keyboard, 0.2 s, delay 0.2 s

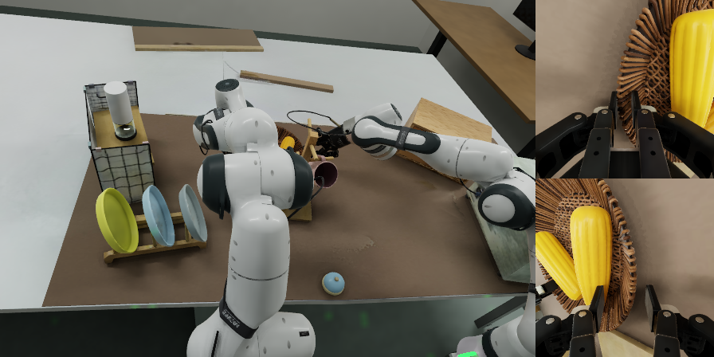R 322 897 969, -63 77 12, 75 64 -15, 42. L 73 927 925, 22 96 15, 82 -27 50, 18. Camera 966, 14 74 66, 98 -18 0

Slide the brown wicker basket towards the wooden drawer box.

R> a7 f12 w1 q1 L> a1 z17
